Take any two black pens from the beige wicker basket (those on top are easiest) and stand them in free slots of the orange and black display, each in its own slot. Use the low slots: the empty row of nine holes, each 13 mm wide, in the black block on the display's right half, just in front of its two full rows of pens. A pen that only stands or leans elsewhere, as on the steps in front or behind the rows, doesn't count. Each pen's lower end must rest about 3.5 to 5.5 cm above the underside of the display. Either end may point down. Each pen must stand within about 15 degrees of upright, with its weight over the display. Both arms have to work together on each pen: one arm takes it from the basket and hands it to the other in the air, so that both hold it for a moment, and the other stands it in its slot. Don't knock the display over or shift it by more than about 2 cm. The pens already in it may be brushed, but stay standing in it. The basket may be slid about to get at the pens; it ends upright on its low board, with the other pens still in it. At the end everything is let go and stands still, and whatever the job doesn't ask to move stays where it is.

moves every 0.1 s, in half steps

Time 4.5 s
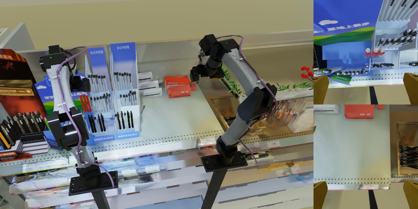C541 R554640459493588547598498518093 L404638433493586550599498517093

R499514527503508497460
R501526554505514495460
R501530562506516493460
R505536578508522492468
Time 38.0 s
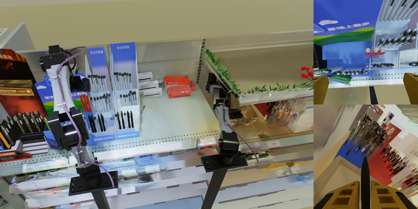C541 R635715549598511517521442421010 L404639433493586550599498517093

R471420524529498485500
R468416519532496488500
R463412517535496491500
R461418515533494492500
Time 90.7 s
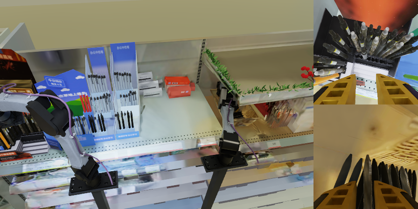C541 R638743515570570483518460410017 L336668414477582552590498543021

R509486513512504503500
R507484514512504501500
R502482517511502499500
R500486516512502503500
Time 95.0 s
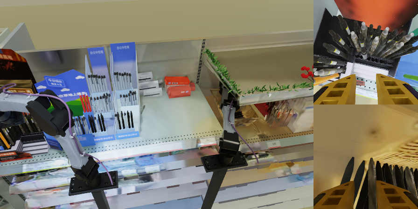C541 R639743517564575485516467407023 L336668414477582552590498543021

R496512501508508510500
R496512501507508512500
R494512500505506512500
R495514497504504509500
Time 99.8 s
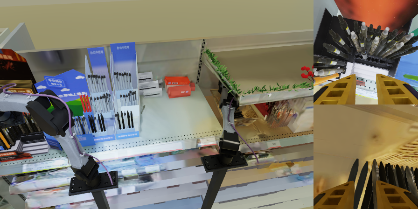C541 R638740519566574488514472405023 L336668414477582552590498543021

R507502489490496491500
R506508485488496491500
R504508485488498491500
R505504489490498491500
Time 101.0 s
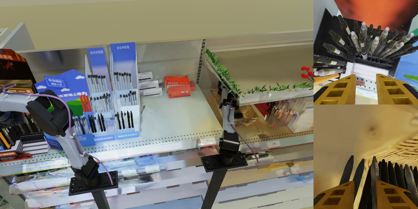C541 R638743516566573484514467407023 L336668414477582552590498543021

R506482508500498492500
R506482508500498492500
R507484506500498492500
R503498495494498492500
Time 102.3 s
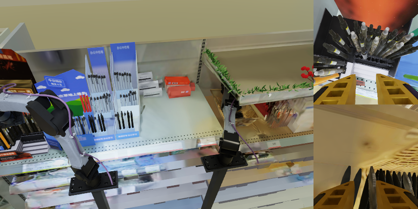C541 R642742516564576484513470405023 L336668414477582552590498543021

R507516489496500509500
R504512493498500508500
R503516488494498507500
R500518485493498504500
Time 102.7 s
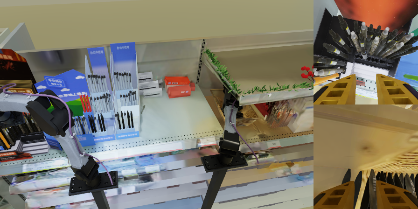C541 R643743516560579485512473404023 L336668414477582552590498543021

R497516487491496502500
R499512489492496500500
R498512491494496500500
R498512491494498500500
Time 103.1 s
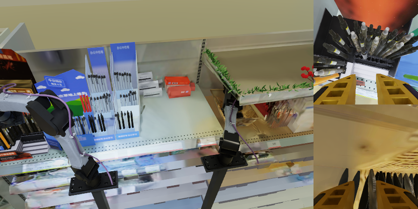C541 R643743515559579485513472405023 L336668414477582552590498543021

R498512493494498499500
R499510496
R499510496494498499500
R499510496494498499500
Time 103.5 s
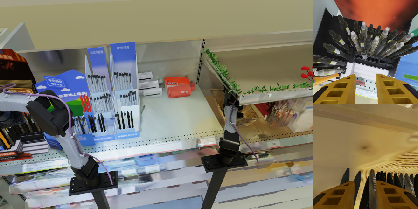C541 R643742516559579486513474404023 L336668414477582552590498543021

R498512491492498498500
R497520481488498499500
R497522479488498499500
R497522479488498499500
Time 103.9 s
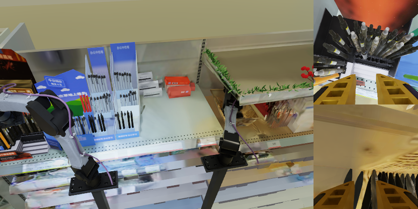C541 R643742516559580486513473405023 L336668414477582552590498543021

R498520483488498499500
R498510493494498499500
R498510493494498499500
R498516485490498498500
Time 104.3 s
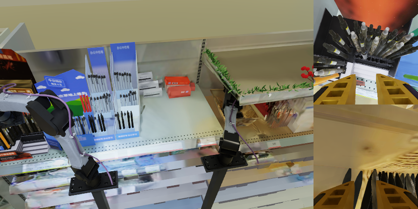C541 R643742516559580486513474404023 L336668414477582552590498543021

R500516485490498498500
R494506490489496487500
R488494497489494479500
R487484501488492468500
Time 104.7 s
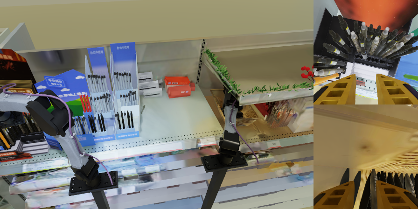C541 R643743515560579485513471405023 L336668414477582552590498543021

R488472505487490462500
R482468508487490462500
R483466504488490466500
R489474493488496474500
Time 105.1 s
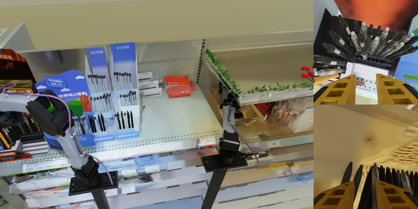C541 R640741516568571484514465407023 L336668414477582552590498543021

R494484484487500484500
R504486485494504492500
R509496482494504499500
R507506479492504500500
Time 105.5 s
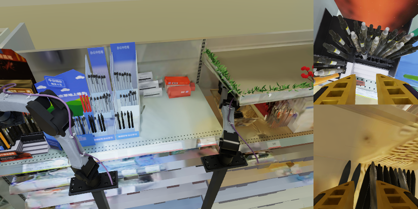C541 R639740516568571483513465407023 L336668414477582552590498543021

R505510479493504504500
R509508480494504507500
R509508482495504505500
R509510482494504507500
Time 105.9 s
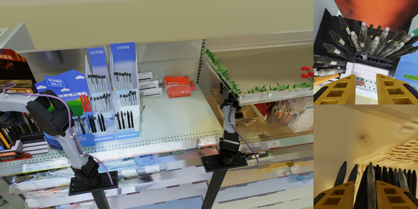C541 R641742514565574482513466407023 L336668414477582552590498543021

R504510483496504507500
R504510485496502509500
R504512483496502509500
R503506488495502505500
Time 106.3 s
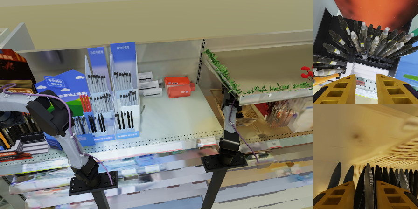C541 R641744513560577480512467406023 L336668414477582552590498543021

R500502492
R500500494
R498512483490498499500
R496522476485498500500
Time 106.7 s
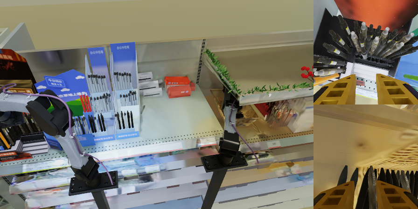C541 R642741515559579483512471405023 L336668414477582552590498543021

R496522474486498498500
R498520477486498498500
R499514481488498497500
R502496499
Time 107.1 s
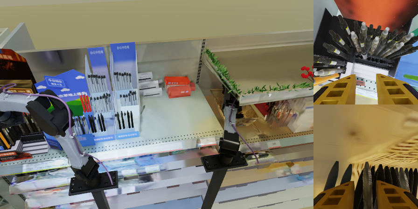C541 R641744512558579480512467407023 L336668414477582552590498543021

R502496499
R502498499
R503498497
R503498497
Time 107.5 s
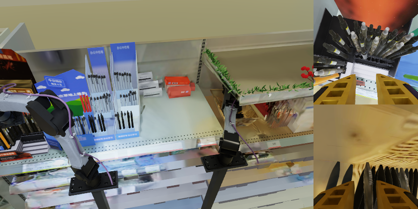C541 R641744513558579480512467406023 L336668414477582552590498543021

R503500495
R503500495497498497500
R503500495
R503498497497498495500
R504496501
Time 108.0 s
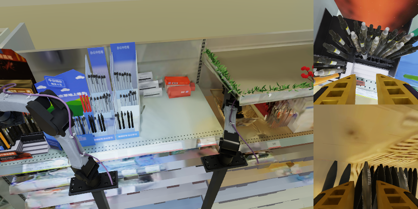C541 R641744512558579479512466407023 L336668414477582552590498543021

R504496501
R504496501
R504496501
R504496501
R504496501
R504496501
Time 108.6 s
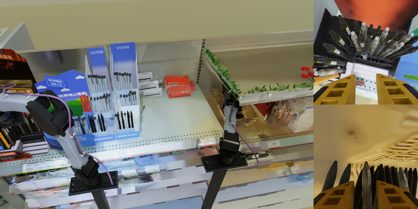C541 R641744512558579479512466407023 L336668414477582552590498543021

R504496501
R504496501
R504496501
R504496501
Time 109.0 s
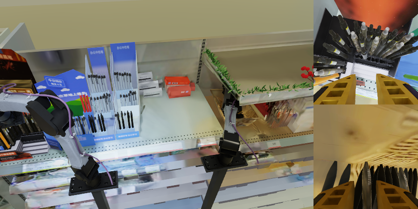C541 R641744512558579479512466407023 L336668414477582552590498543021

R504496501
R501496502497498495495
R499494504498498493495
R499494504498498493493
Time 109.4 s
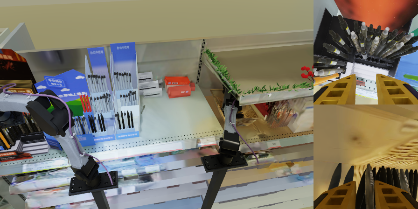C541 R641743513559579481512469406018 L336668414477582552590498543021

R498504493493498496495
R499508487491498496500
R499508487491498496500
R499508487491498496500
R501508488491498496500
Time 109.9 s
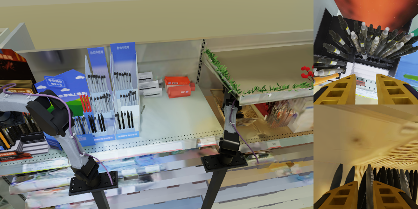C541 R642743513559579482512469406014 L336668414477582552590498543021

R501508488491498496495
R501506488491498496495
R499508489493498496495
R497508489492498498495
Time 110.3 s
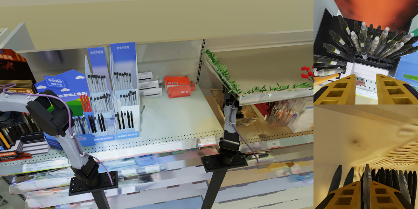C541 R642742513560578481512468406004 L336668414477582552590498543021

R496510491492498498495
R495510495
R495510495
R495510495
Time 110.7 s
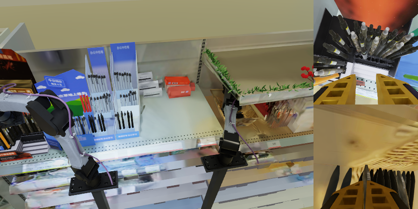C541 R642742513561577480511467406000 L336668414477582552590498543021

R495510495
R495500497492496490500
R494488499487492480500
R494480509489488470500
R488472522491486465500
R485482535502486469500
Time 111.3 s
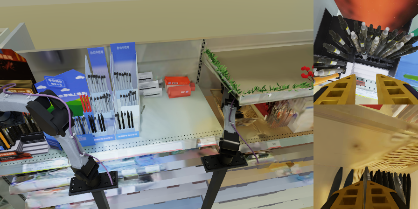C541 R642739515568571482511465407000 L336668414477582552590498543021

R488488548513490474500
R492506554524494488500
R498516557532498498500
R497528553533502508500
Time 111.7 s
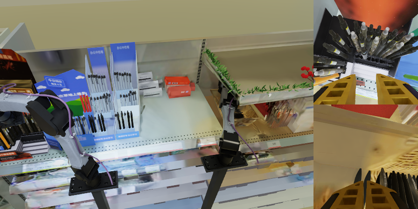C541 R641738522572569491512475404000 L336668414477582552590498543021

R494534546532502519500
R494534531524502521500
R495536521518502519500
R498526510511504513522
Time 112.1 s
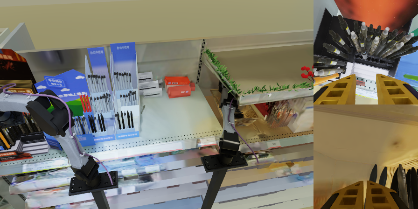C541 R639741526565576498514485402004 L336668414477582552590498543021

R499520506508504508522
R497518503505504505514
R497516503
R499514504
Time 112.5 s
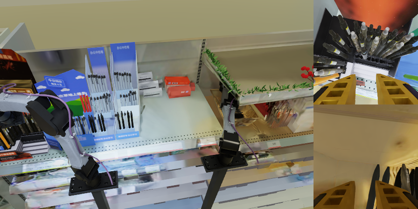C541 R639741527564577500514488402021 L336668414477582552590498543021

R500516502
R499512498498502491500
R496508493492500483500
R497500489488500476500
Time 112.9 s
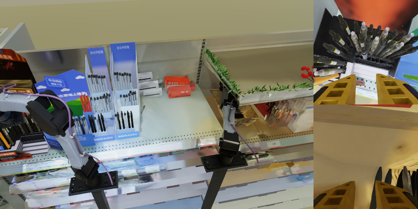C541 R640739528565576501513490401021 L336668414477582552590498543021

R499494487485498469500
R495490488484496467500
R490488489482494466500
R490484475474496471500
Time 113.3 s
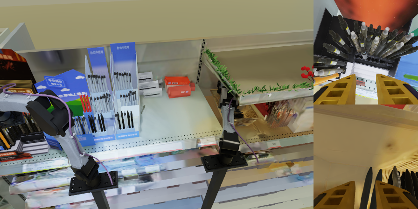C541 R640741524573568495513479403021 L336668414477582552590498543021

R495464472473498475500
R497462462471498478500
R496468451466500481500
R491482448463500484500
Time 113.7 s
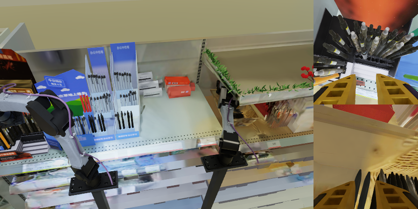C541 R640737520577562488511469406021 L336668414477582552590498543021

R489480456470500488500
R487484464475500492500
R485496463479502495500
R486496465481502495500
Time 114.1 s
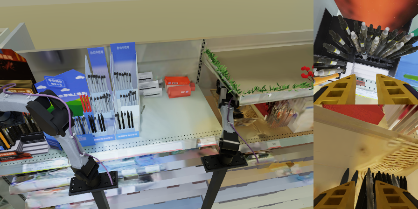C541 R640735517578561483510462408021 L336668414477582552590498543021

R486496465481502495500
R486494467481502495500
R487490472483502494500
R489490479487502495500
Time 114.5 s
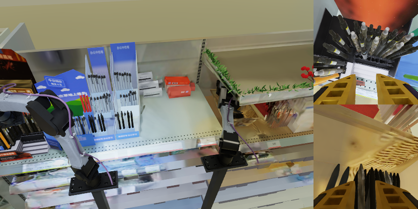C541 R639736513577560479509457410021 L336668414477582552590498543021

R489490485489500493500
R490496489491500494500
R489502487489498493500
R490502489491498494500
